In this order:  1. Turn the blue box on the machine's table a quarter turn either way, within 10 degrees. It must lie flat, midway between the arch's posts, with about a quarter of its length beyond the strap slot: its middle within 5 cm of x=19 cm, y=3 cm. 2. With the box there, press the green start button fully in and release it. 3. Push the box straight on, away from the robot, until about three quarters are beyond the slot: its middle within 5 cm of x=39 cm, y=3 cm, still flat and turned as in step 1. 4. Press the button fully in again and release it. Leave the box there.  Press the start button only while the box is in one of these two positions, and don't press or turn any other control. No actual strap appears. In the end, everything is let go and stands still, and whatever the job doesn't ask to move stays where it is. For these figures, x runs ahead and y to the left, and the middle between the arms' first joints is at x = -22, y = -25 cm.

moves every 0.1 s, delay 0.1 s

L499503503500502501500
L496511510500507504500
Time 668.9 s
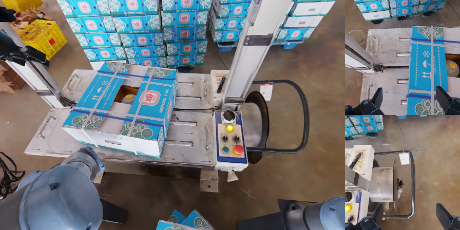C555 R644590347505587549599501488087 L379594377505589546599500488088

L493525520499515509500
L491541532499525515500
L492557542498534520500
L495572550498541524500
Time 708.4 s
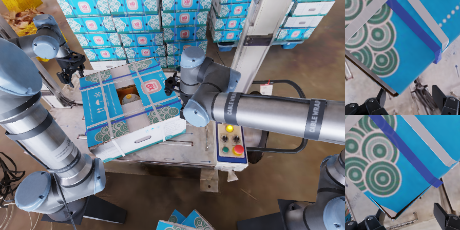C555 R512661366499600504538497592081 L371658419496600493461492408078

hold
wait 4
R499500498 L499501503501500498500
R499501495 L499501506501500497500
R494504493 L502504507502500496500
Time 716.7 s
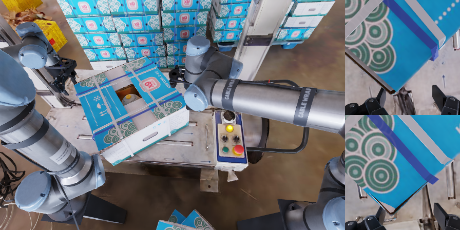C555 R517659378498600504523497597081 L366658406502600496476496403078

R504496510 L498500490
R504497510501498500500 L498500490498498499500
R504497510 L498500490
R503497509 L499500491
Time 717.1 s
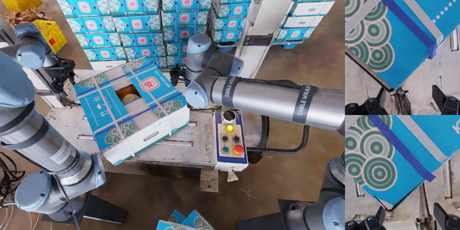C555 R518659380498600504521497598081 L365658404503600495477496403078

R503497509 L499500491498498499500
R503497508500499501500 L499500491
R503497508 L499500491
R502497507501499501500 L499501492
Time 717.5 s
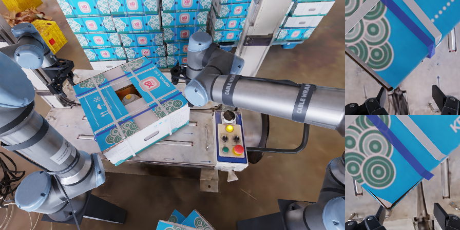C555 R519658382498600504520497598081 L365658403504600494479495402078

R502497507 L499501492498499499500
R502498507501499500500 L499501492
R502497507 L500501493
R502497507 L500501493
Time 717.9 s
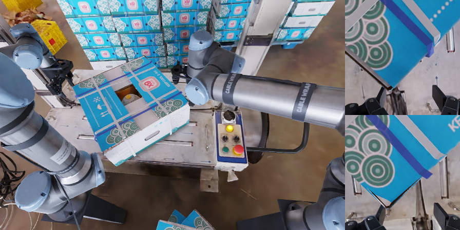C555 R519658383497600504519497598081 L365658402504600493479495402078

R502498507500499500500 L500500493499499499500
R501498506 L500501493
R503496503 L499499496
R504495500 L498497499
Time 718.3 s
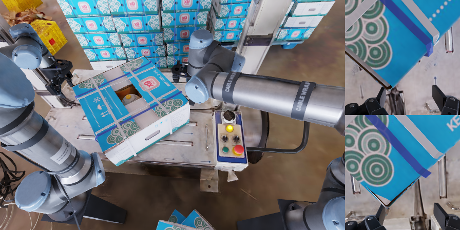C555 R520657384497600504518497598081 L364658401505600493480494402078

R503495499 L498497500
R503495499 L498497500
R502497499 L498498501
R502498499 L498499501
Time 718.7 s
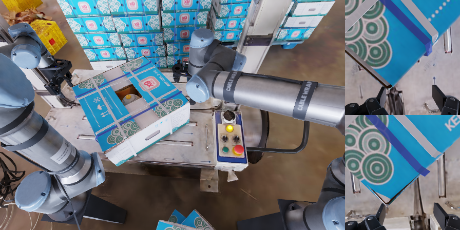C555 R520656384497600504518497598081 L364657400505600492480494402078

hold
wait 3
R498503497 L503502502
R494507493 L506503505
R491511491 L508505508
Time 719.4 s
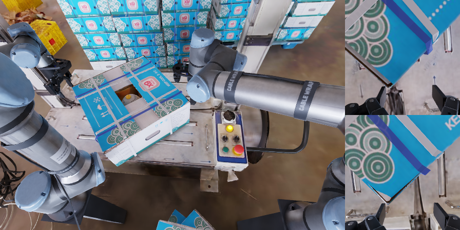C555 R521656383497600504518497598081 L364657401505600492480493402078

R488514488 L510505511
R487515488 L511506512
R486517488 L512506512
R485518488 L513506511
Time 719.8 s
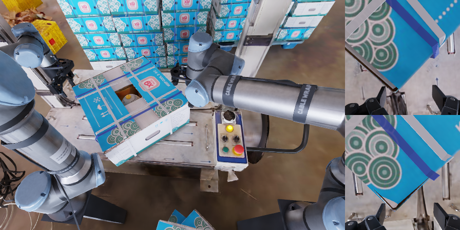C555 R518659381497600504518497598080 L366658403505600492480493402078

R485518488 L513506511
R485518488 L514506510
R488514492 L511504507
R491510497 L508502503
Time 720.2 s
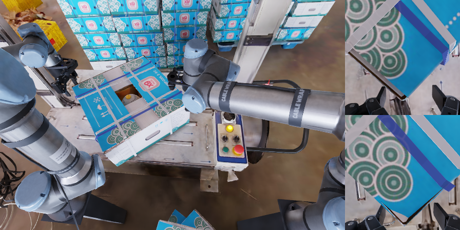C555 R515662378497600504518497598080 L369660405505600492480493402078

R494506500 L506500500
R496503503 L504499497
R497501505 L503499496
R499500505500499500500 L502499495499499500500
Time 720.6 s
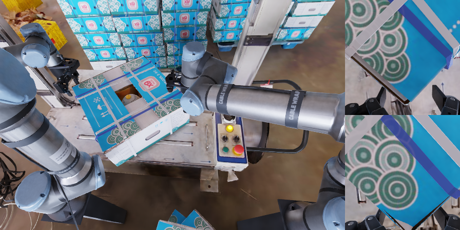C555 R513664378497600504518497598080 L370660406505600492480493402078

R500500505 L501499494
R501499505 L500499494
R501499505500498500500 L499499493499499499500
R502499505 L499499493
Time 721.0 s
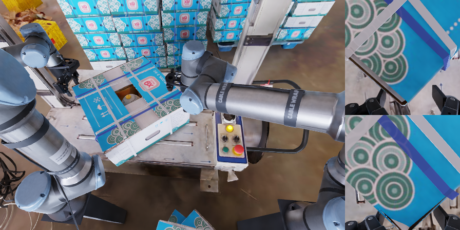C555 R513663379497600504517497598080 L370660404505600492481493402078

R502499506 L499499493499498499500
R502500506 L499500493
R502499507500498500500 L499500492
R502499507 L499500491498498499500
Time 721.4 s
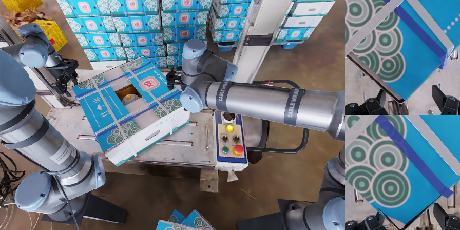C555 R514663380497600504516497599081 L369659404506599491482493402078

R503499508 L499500489498498499500
R503498509501498500500 L499500489498498499500
R503498510 L498500488498498499500
R503497511501498500500 L498499487498498498500
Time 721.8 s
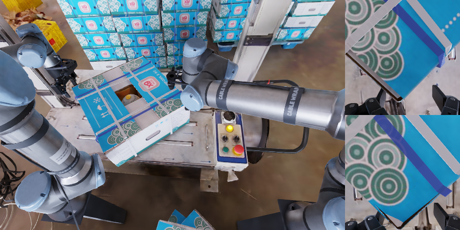C555 R514663381497600504514497599081 L369659402507599491484492402078

R503497512 L498499487498497498500
R503496512500498500500 L499499487498497498500
R503496512 L499499487498497498500
R503496512500498500500 L499500487498498499500
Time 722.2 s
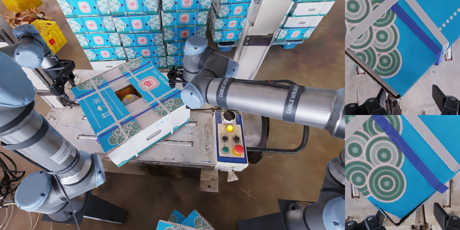C555 R515662383497600504513497599081 L368659400508599490485491401078

R503496512500498500500 L499500487498498499500
R503497512501497500500 L499500487498498499500
R503497512 L499500487498498498500
R502497512 L499500487498498498500
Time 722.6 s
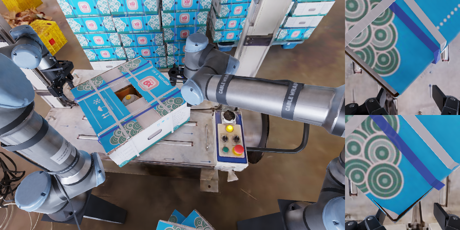C555 R516661385497600503511497599081 L367658397509599489487490401078

R502496512501498501500 L499500487497497498500
R502496512500498501500 L499500486497498498500
R502496512500498501500 L499499486497497498500
R502496512500498500500 L500499486498497498500
